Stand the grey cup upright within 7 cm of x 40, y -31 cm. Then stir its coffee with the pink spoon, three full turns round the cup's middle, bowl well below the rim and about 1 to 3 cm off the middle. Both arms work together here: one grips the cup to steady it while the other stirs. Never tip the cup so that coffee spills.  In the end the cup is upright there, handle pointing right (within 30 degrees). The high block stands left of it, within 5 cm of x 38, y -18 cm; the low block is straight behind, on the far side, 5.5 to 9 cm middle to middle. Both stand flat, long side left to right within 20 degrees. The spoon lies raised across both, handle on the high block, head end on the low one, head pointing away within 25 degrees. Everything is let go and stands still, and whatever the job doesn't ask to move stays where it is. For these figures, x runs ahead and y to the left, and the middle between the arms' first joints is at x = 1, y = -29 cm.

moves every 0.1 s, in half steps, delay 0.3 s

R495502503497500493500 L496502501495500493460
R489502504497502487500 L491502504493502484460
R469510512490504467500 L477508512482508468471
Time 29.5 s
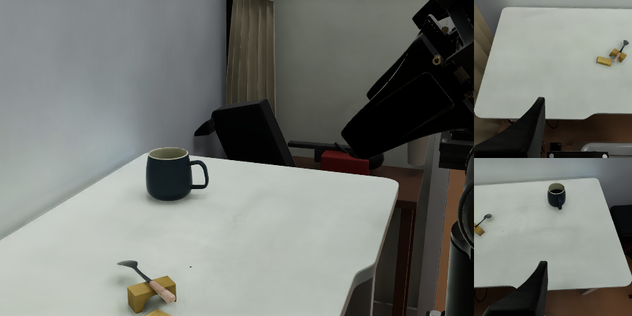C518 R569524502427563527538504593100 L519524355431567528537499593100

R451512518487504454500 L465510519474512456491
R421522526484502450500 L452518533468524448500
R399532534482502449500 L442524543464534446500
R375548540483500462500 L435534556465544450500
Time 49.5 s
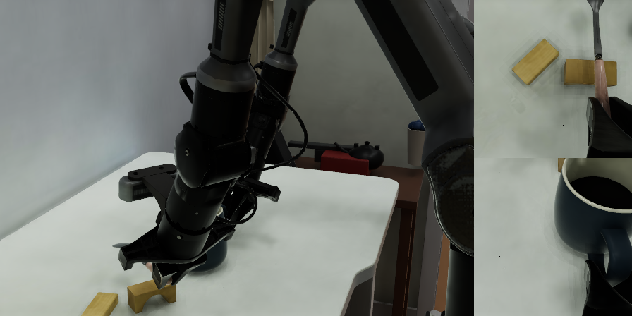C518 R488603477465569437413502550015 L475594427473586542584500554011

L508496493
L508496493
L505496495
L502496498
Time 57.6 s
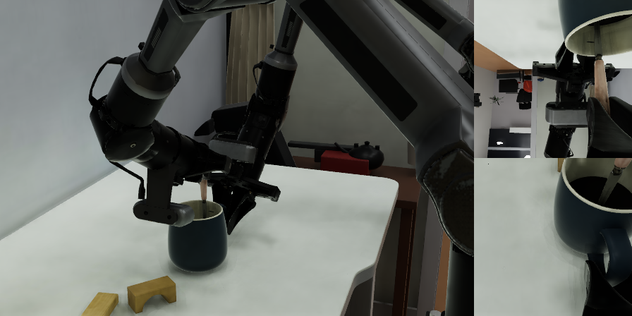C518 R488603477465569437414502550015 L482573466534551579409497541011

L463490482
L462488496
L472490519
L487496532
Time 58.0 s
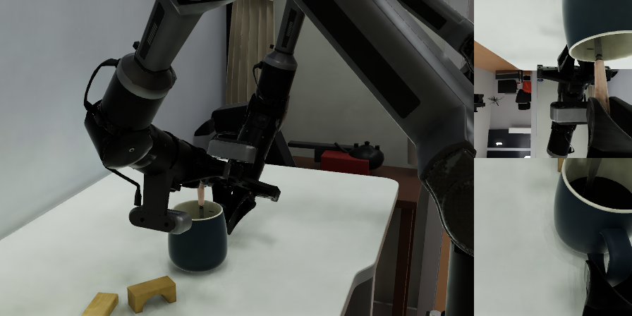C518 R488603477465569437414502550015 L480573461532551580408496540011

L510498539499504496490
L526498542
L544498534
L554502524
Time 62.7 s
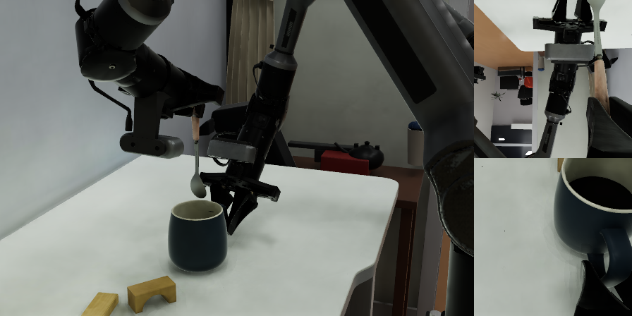C518 R488603477465569437414502550022 L479549464534550579409496542011

R532436552500518500500 L446512385483496572490
R557414528516524501500 L445516391482502578490
R580400500531528500500 L450518398480508578490
R569398461549522508500 L450520404476512577490
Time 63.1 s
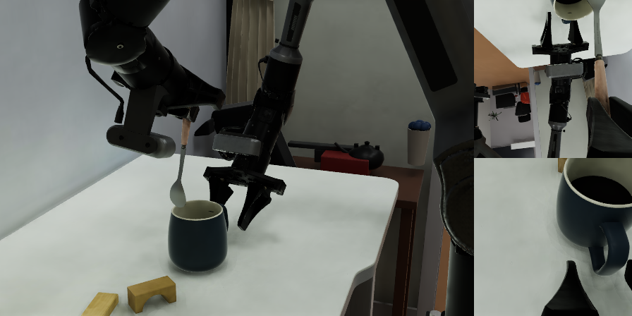C518 R491600480464569438415503553050 L477546450521560577410480540011

R546404434558512516500 L450520408474516576490
R500422412558506516500 L451520410470518575490
R467438401551506511500 L449520410468520573490
R436466395540520496505 L449520412465522572490
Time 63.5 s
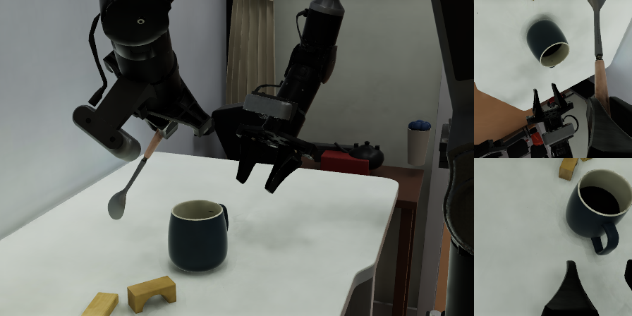C518 R502583479455577455422491562050 L472547434498571570428450548011

R414482392531534488505 L449520412463522570490
R405504399519548479500 L447520409459524569490
R407522409512556472500 L446520407456524566490
R414544421498552463500 L444520405452526564490
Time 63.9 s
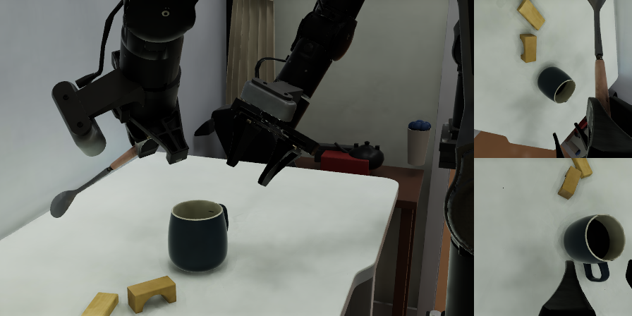C518 R496573462450584479425470558053 L467549422479577560458437565011

R423556427485548456500 L443520402448526563490
R439574438475536454500 L440522398443524558490
R451586449471528455500 L436522393440524555490
R473576474480516467500 L435524389439520547490
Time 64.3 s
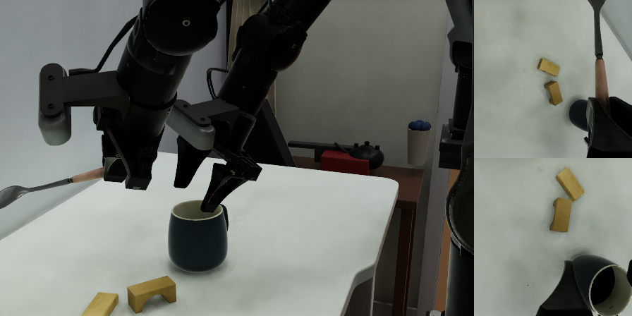C518 R479577445459591496439476576055 L462552410460578548489445583011

R488558489488510477500 L436526387439516540490
R498530498497504487500 L448528405452508527490
R500508498497502493500 L461528424464500517490
R500496500 L477522452480496508490
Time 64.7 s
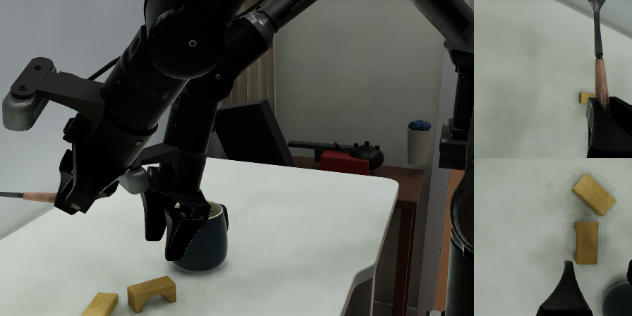C518 R472590437476596489449497586055 L455555397446577534513468594011

R500492502 L488516469487496503490
R498492502 L494512478491496502490
R497492504 L496512481494496501490
R498494502 L495512483496496501490
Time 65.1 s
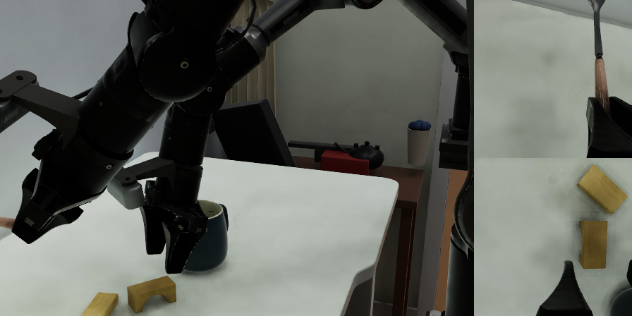C518 R472595437480597489449500586055 L448558386438575521520489597011

R500496502 L495512483496496501490
L497510485
L498506489
L499502496
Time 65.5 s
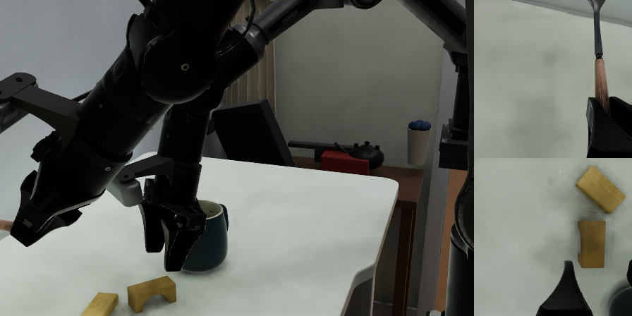C518 R472594437481597488450501586055 L448559385438576520520490598011

hold
hold
hold
R494514499
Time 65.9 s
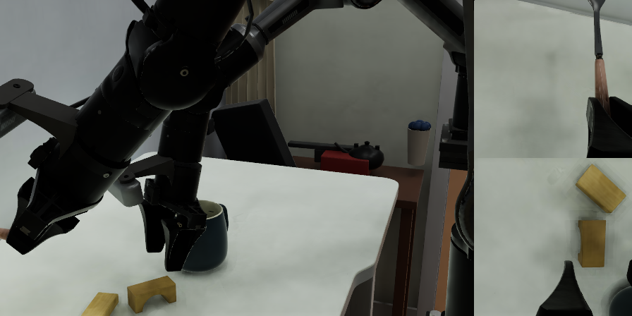C518 R472594437481598488450501587055 L447560383437576518518492598011

R488528500
R482548500500498502500
R482566500
R486564499
R486554497500498500500
R489536496
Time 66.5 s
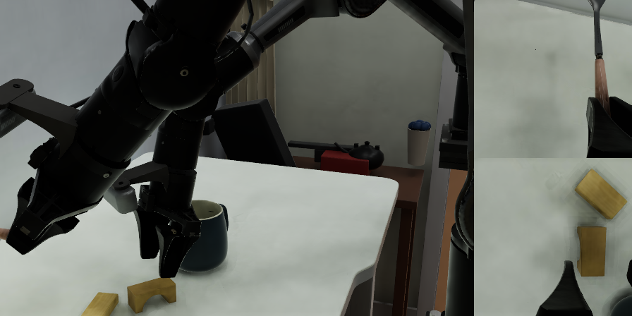C518 R470598437481597488449501586055 L447560383437576518518492598011

R491526496
R496518499
R500512502
R502510500
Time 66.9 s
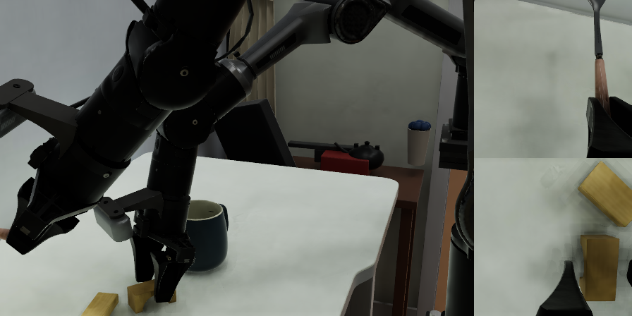C518 R468605436481597488449501586055 L447560383437576518518492598011

R502508500
R502508500
R502508500
R502508500
R500504500
R500502500500500502460
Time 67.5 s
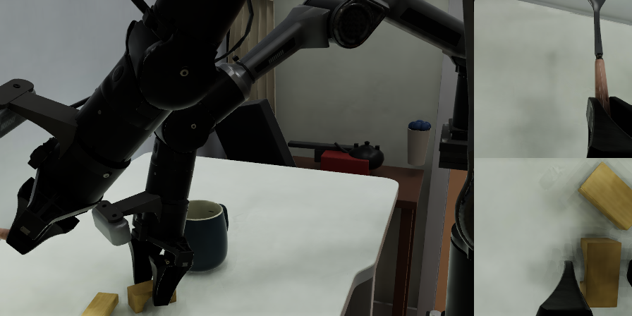C518 R467606436481597488448501586055 L447560383437576518518492598011

R500500500500500502460
R500500500500500502460
R502500500500500500473
R502500500500500500473
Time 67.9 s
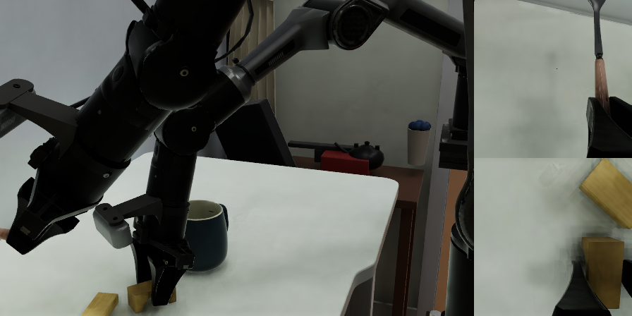C518 R468607436481597488448501586035 L447560383437576518518492598011

R502500500500500500473
R502486500
R502470500
R500456500
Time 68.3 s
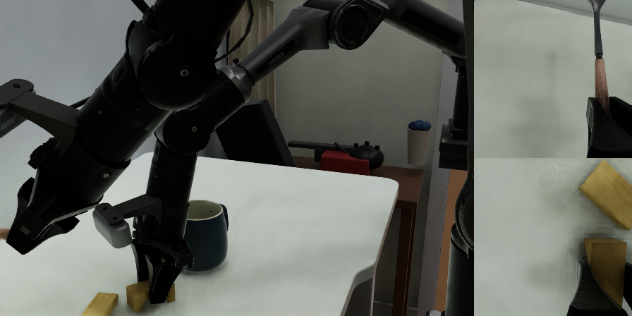C518 R467607436480597487449501586028 L447560383437576518518492598011

R500448500
R500460500
R502478502
R504492503
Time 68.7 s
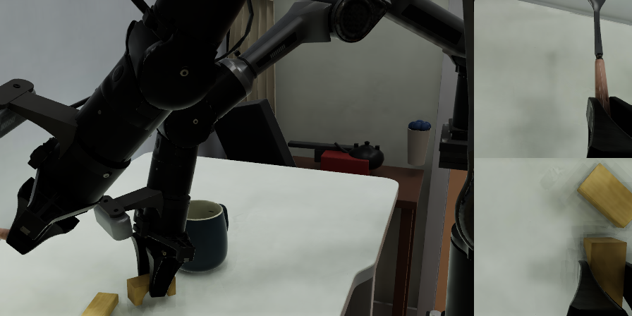C518 R468605437480597487449501586028 L447560383437576518518492598011

R504496503
R504496503
R502496502
R500496500
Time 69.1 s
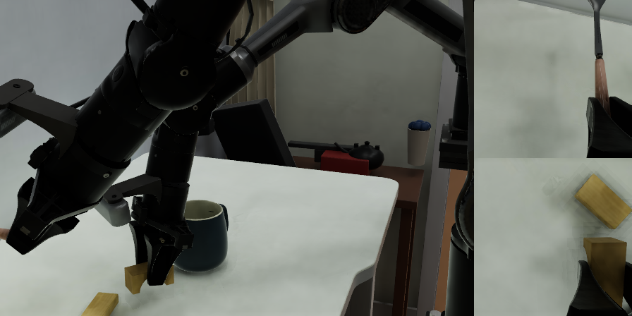C518 R467600436480597487448501586028 L447560383437576518518492598011

R500496500
R498494500
R496496499
R498498500
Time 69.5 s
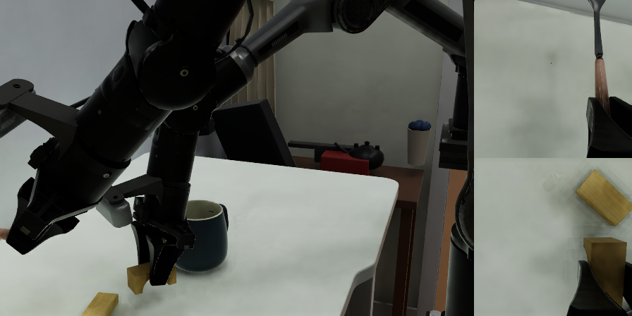C518 R468601436481597488448501586028 L447560383437576518518492598011

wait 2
R500498492502492500490
R503496486502486500490
R508494471502468500490
R515496458504454499490
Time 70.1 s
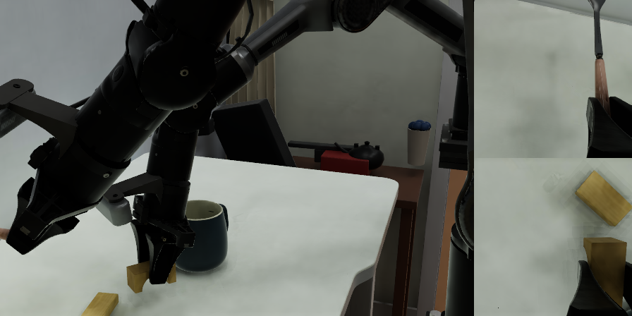C518 R468600436481597487448501586028 L447560383437576518518492598011

R517500446504438499490
R522508441503430496490
R527522440503426496490
R527530446500428498490
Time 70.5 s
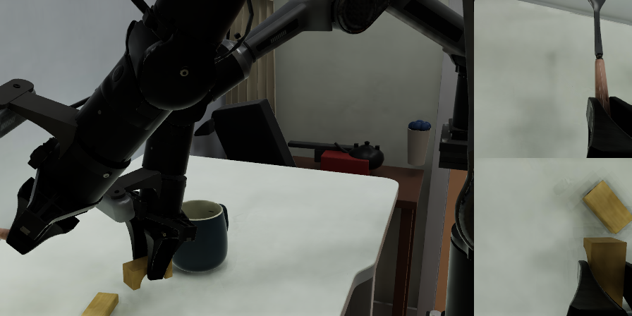C518 R467597434482597486436499576028 L447560383437576518518492598011

R523544460500444498490
R518554471500462498490
R514550480500478498490
R513544486499490496490
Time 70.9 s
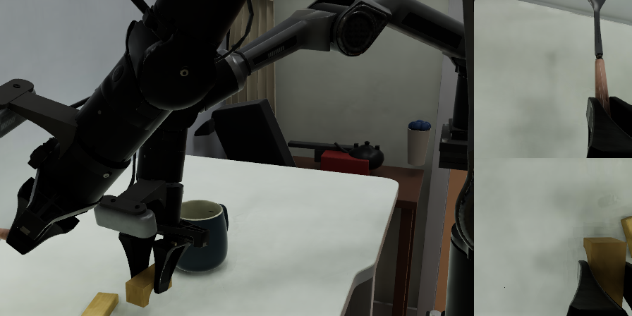C518 R468599426489597480412499547028 L447560383437576518518492598011

R511528488498494498490
R510516490
R510510490
R512510492
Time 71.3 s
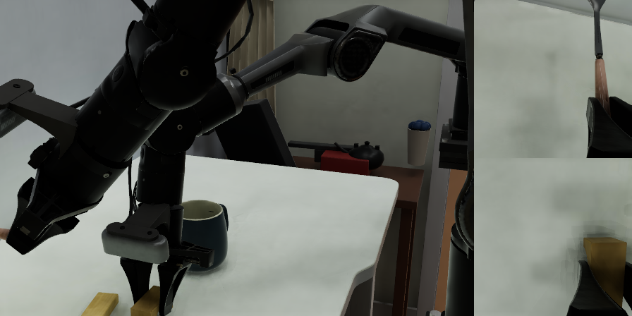C518 R469606424491597479407499537028 L447560383437576518518492598011

R510508490
R508508489
R506506491
R505504495
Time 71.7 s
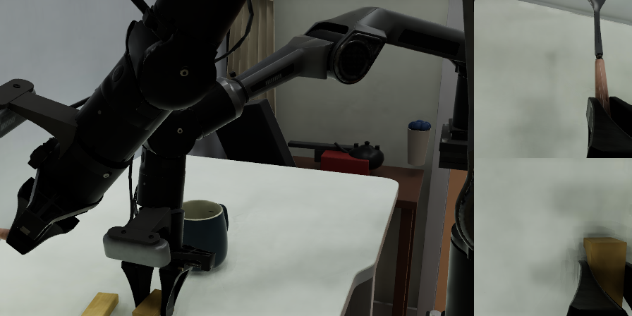C518 R469607424492597479407500536028 L447560383437576518518492598011

R503504496500498498532
R502504500500500498532
R502504500500500500526
R502502500500500500506
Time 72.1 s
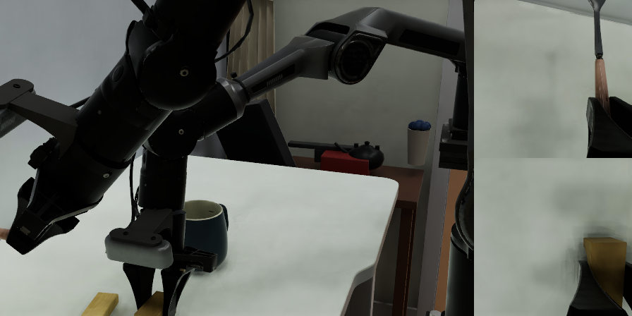C518 R470607423492597478407500535031 L447560383437576518518492598011

R502500502
R498494500
R498494500
R498480502
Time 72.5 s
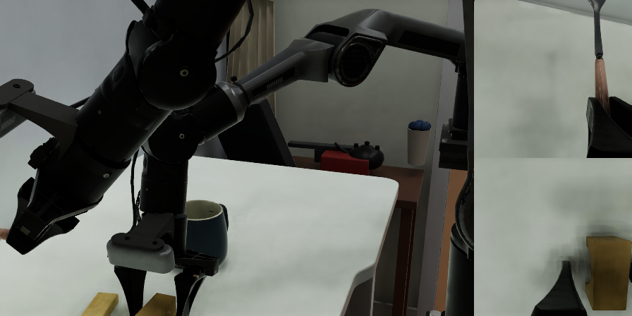C518 R470608423493597479406501535059 L447560383437576518518492598011

R499468504500502500500
R502436511
R505410513
R517382528500504500500 L509506508498504498490
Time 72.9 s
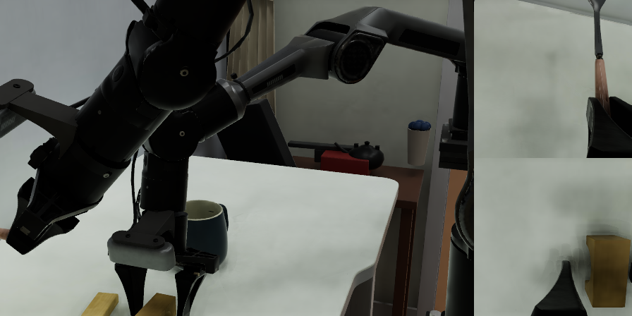C518 R471607423493597479406501535059 L447560383437576518518492598011

R526364542500506500500 L517512518498506498490
R547372569503510495500 L539528541495516493490
R559384588504514491500 L558542563495524487490
R578410606507516487512 L577558583491532484490
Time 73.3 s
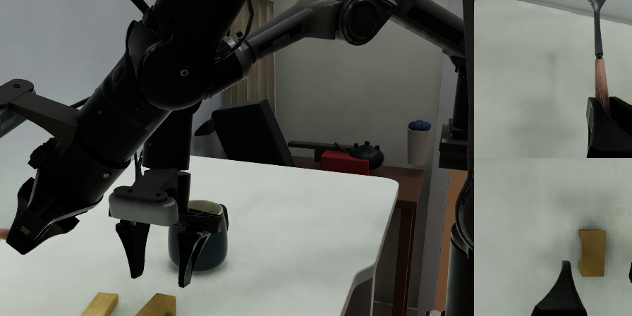C518 R472591424492597478406501535059 L447560384437576518519492598011

R588428616508518483511 L587568594490536481490
R597448624508522481506 L591580594488538479490
R600462627508524481500 L585586591486536481490
R598474620506524481500 L566580575487530483490
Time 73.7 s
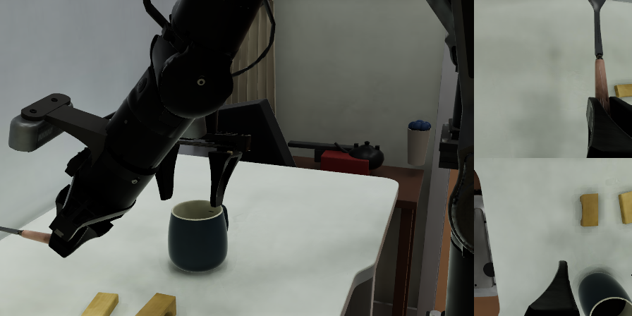C518 R481573434494598480408503540064 L454565392443579522529493596011

R593484613506524481500 L548570565488524487490
R570490586505520487500 L527552546494514491490
R548496563504516491500 L518540532495510493490
R525500536501510494500 L510522520499504496490
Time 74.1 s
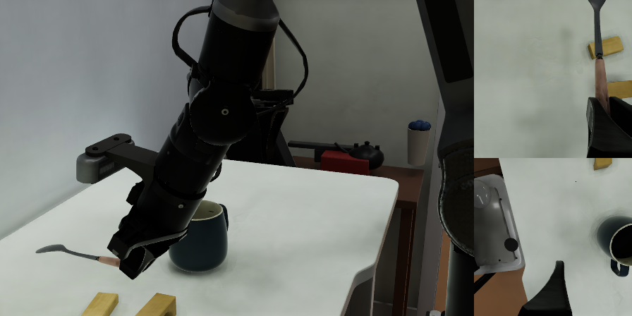C518 R499563456503599484415511552070 L470580407459588526548497587011

R512502521501506496500 L505510513
R504502511 L504502511
R502502509 L502498509
R502502509 L502498509
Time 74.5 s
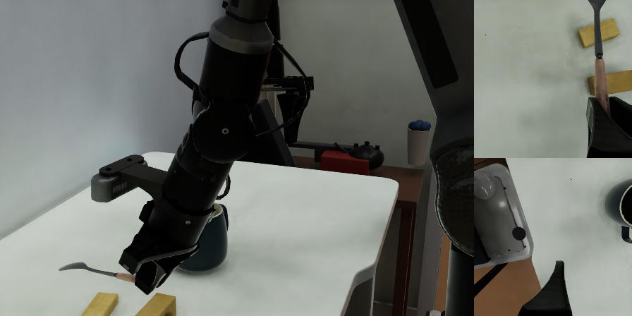C518 R507562465506599485419514558070 L472587410463590524552498585011

R502502509 L504498509
R503502507 L505500507
R501502504 L503500505
hold
hold
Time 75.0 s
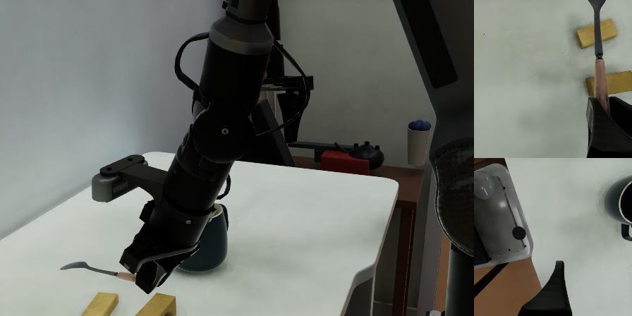C518 R507562465507599485420514558070 L472587411464590525553498585011

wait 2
L502510509498504500490
L504520519496506499490
L508536528495510497490
L510548533493510494490
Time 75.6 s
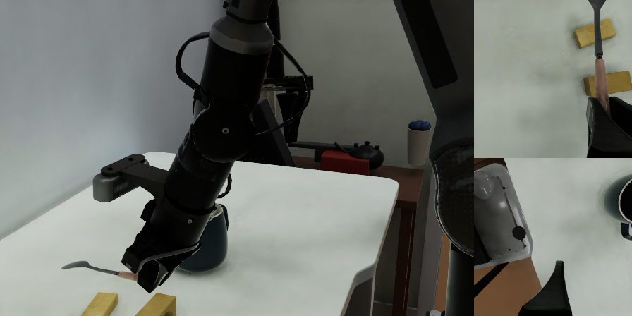C518 R507562466507599485420514559070 L473587412464590525552497585011

L507552524493506492490
L505550515493504492490
L503540505495500495490
L502530500
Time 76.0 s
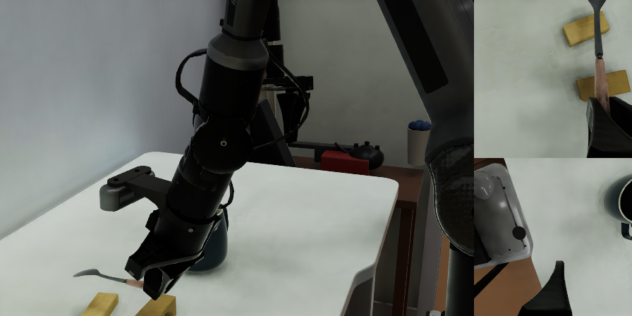C518 R507562466507599485420514559070 L474593416467591525557498582011

L500516498
L498506500
hold
hold
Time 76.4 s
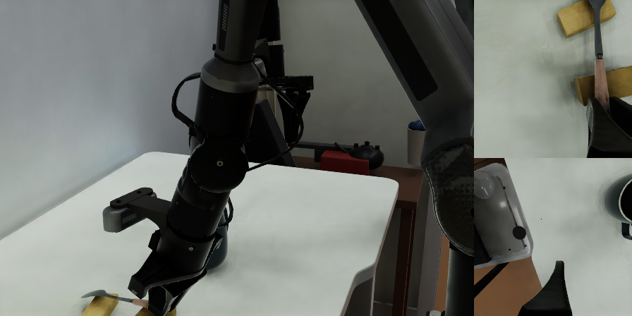C518 R507562466507599485420514559070 L475599417470593522558499582011

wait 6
L500500500498500500522
L500500500498500500522
L500500500498500500516
hold
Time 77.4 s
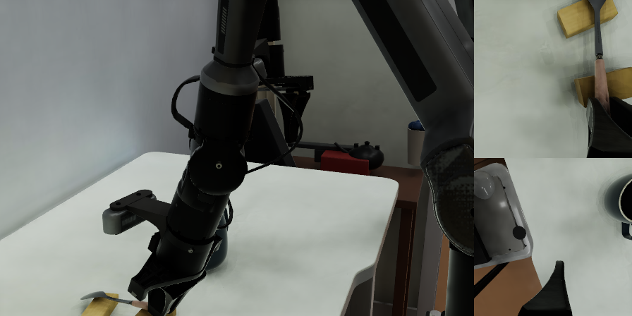C518 R507562466507599485420514559070 L474600418470593522557499582011

hold
hold
hold
L504486499502502500500
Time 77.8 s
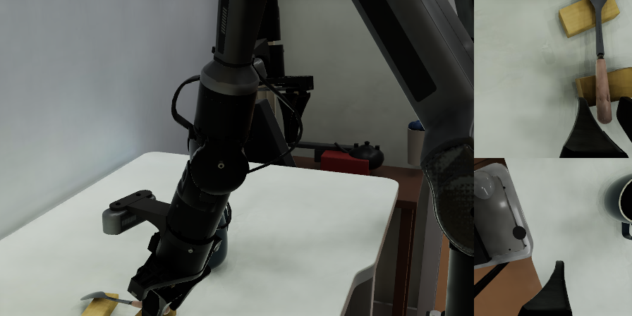C518 R507562466507599485420514559070 L474600417470593521557500582032

L507474495
L517442487507502504500
L526414483509504506500
L526390473514500509538
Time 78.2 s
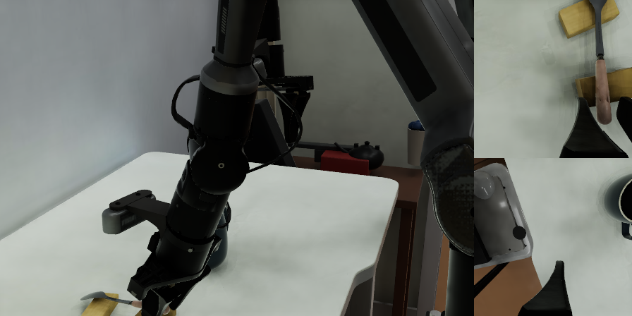C518 R507562466507599485420514559070 L474600417470593521557500582032

L523378466516500513538
L515400466514496511524
L508428471511496508500
L502462480505498505500
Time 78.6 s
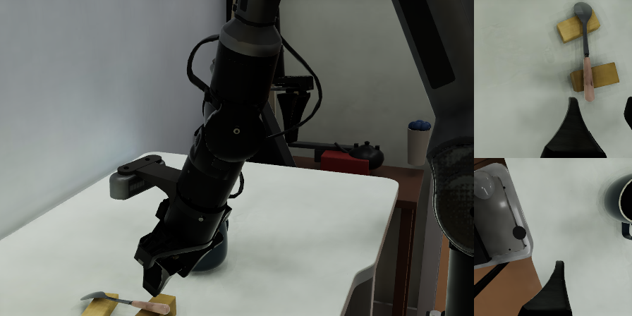C518 R507562466507599485420514559070 L477586415466590527558498581056

L501482484
L500494488
L500496490
L500496490
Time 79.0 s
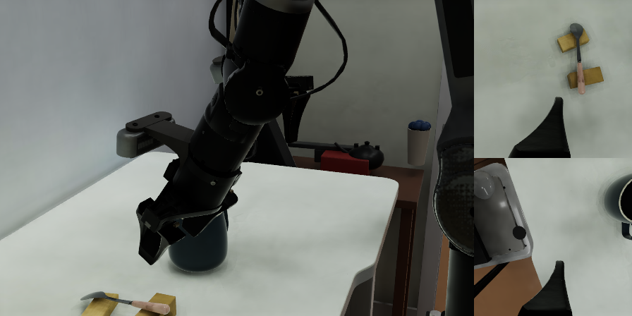C518 R507562466507599485420514559070 L479575412461587532558496582070

L502496490
L502498492
hold
hold
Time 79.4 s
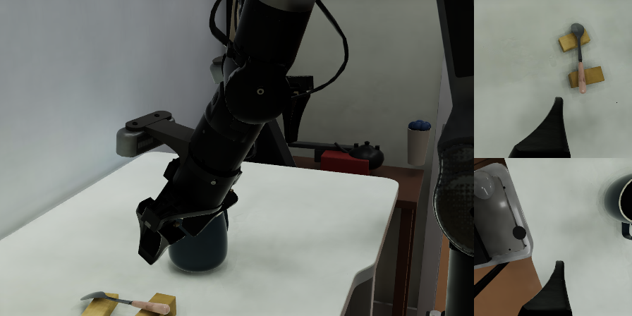C518 R507562466507599485420514559070 L479574411461587532557496582070

hold
hold
hold
hold
